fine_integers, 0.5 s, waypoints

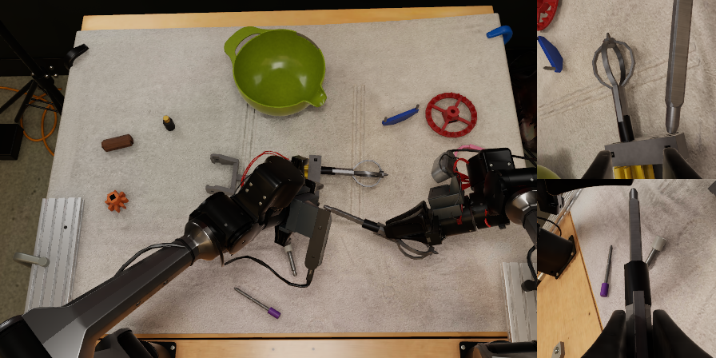R 208 -131 132, -6 90 -42, 62 -30 -72, 14. L 266 -2 140, 42 -51 -75, -77 22 -59, 26. Camera -33 17 968, 37 6 -93, 0 -100 -7
20819,-13065,13172,-19002,-7085,-3673,1367,26646,-180,14039,-15713,23945,-10880,2559

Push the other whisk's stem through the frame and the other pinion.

20819,-13071,13160,-19010,-7089,-3671,0,31566,7650,11108,-18476,22053,-7482,2578
